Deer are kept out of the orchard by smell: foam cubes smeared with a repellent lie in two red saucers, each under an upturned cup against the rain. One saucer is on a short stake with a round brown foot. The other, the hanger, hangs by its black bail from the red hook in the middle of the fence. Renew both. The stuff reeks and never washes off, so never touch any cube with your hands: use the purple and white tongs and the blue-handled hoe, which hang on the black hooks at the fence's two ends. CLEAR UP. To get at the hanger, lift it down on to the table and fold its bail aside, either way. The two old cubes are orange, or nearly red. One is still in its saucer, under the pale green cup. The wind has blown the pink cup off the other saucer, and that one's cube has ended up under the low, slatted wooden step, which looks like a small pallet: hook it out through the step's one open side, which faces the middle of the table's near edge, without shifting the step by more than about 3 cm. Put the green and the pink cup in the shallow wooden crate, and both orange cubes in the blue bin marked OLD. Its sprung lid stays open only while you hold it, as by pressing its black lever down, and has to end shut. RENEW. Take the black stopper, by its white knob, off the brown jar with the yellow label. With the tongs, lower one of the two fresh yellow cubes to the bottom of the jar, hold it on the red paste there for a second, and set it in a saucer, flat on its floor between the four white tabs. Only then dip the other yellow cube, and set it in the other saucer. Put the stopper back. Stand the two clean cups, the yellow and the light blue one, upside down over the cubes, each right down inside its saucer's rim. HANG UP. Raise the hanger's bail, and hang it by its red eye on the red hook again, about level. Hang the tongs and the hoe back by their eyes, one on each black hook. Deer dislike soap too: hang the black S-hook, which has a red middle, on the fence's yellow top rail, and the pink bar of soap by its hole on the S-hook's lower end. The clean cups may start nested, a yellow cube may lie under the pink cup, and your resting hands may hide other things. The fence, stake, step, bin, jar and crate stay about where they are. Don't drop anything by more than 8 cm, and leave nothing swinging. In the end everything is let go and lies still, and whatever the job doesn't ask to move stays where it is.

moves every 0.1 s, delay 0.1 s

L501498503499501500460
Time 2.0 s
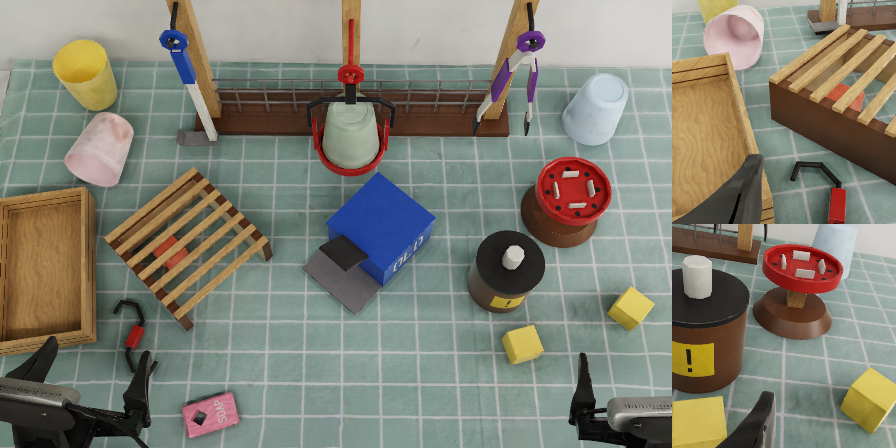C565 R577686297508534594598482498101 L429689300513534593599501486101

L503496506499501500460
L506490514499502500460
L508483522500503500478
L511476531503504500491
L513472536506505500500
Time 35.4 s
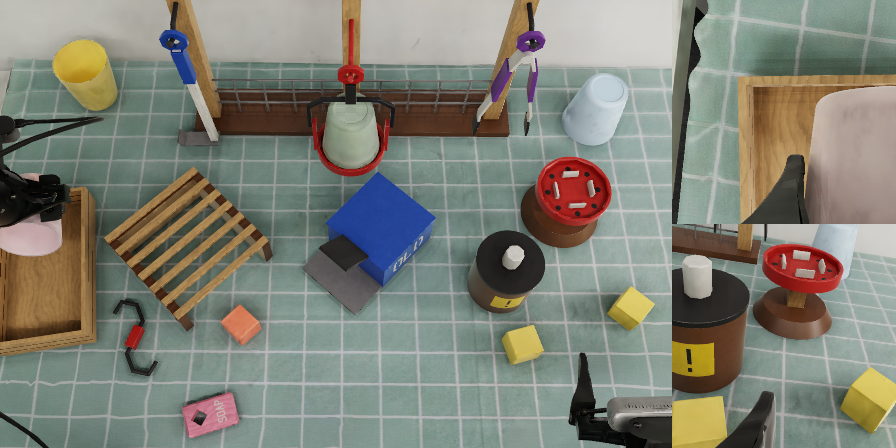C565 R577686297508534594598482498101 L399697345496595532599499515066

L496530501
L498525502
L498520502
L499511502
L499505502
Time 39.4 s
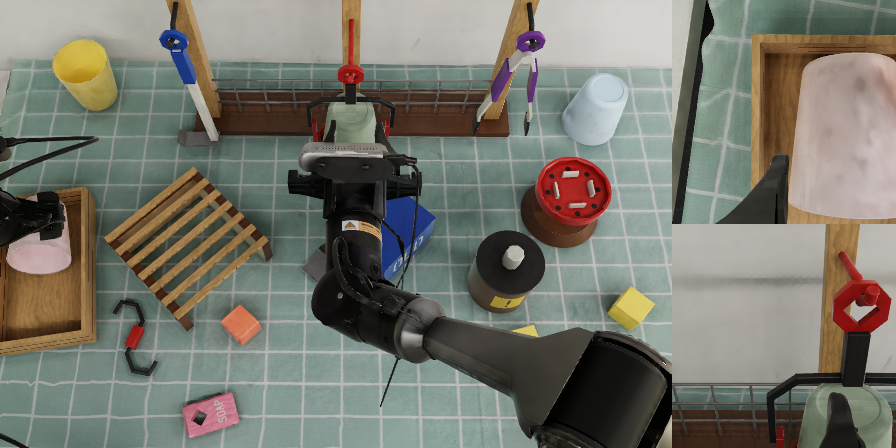C565 R503669359503518598600500497043 L399694339495594534599500516078

R499500510
R497501520500499500500
R497503531
R498504537
R498505533
R499504526
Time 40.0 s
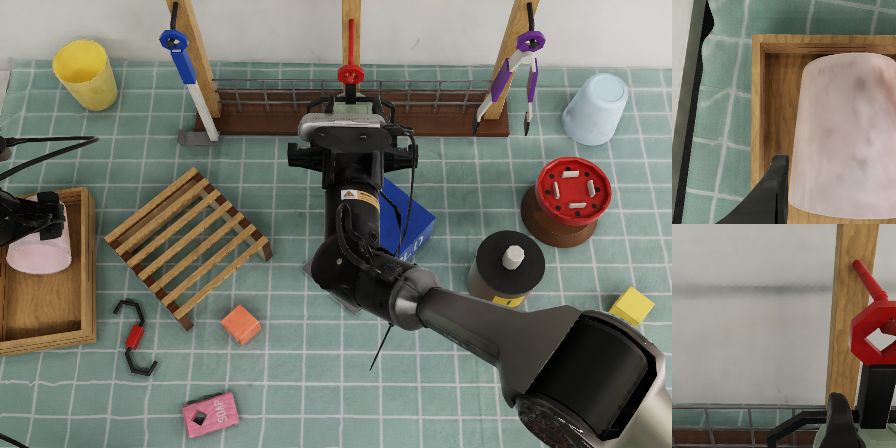C565 R502671370503518598600500497043 L399694339495594534599500516078

R498502514
R498501506
hold
hold
hold
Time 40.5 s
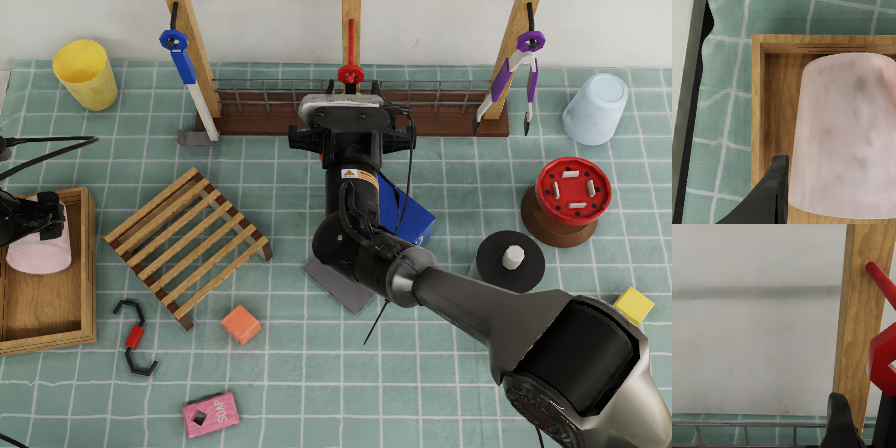C565 R502672375502518598600500498043 L399694339495594534599500516078

hold
R500499500500500500460
R500499500500500500460
R500499500500500500473
R503500500500501501489
R503500500500501501489
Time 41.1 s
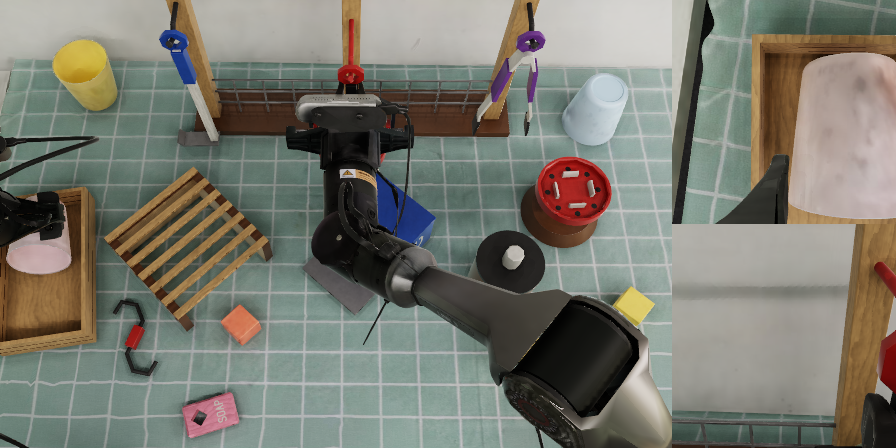C565 R501672375501518598600499499012 L399694339495594534599500516078

R503500500500501501489
R503500500
R503500500
R502500500
R502500500
R502500500
R502500500
hold
hold
R502500500
R502500500
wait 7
R500498500500500504490
R498496500500500509490
R496494500500500513490
R494492501500500516490
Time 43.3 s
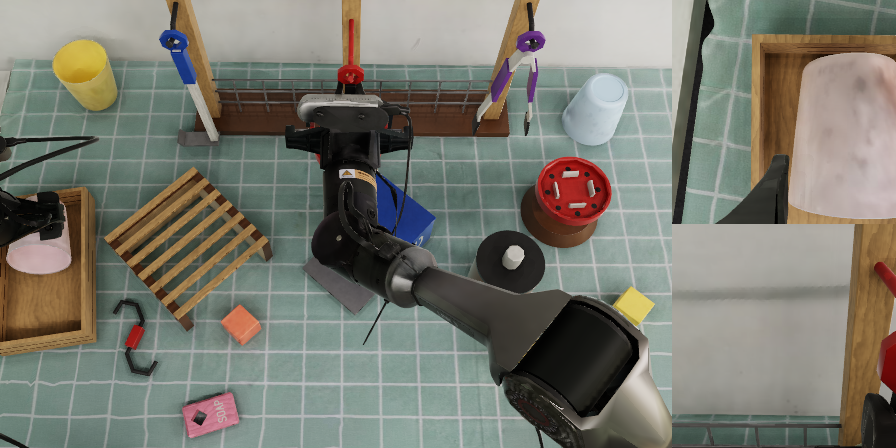C565 R501672375500518598600504499012 L399694339495594534599500516078

R495489495500500513490
R497486489500500509490
R498483483500500505490
R497482479
R498474476501500496490
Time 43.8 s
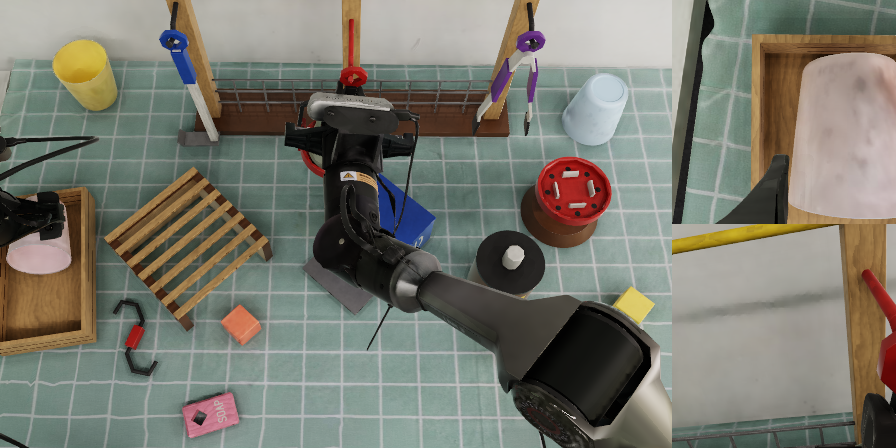C565 R501670372499520598599516498012 L399694339495594534599500516078

R500465474502500490490
R502454470503498486490
R503443466505496485490
R502446455505488489490
R497457445504479493490
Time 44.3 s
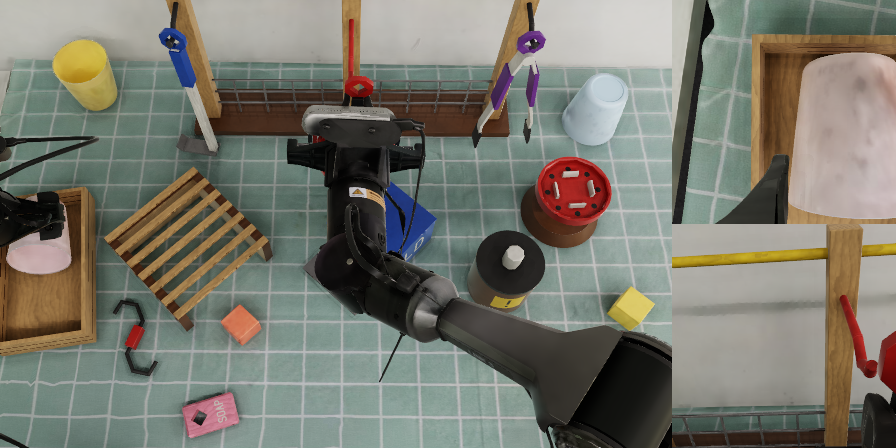C565 R503660362501521598600502498013 L399694339495594534599500516078

R489467436504471498490
R483472433504466501490
R480476431504464502490
R480481430504463501490
R481487428504463500490
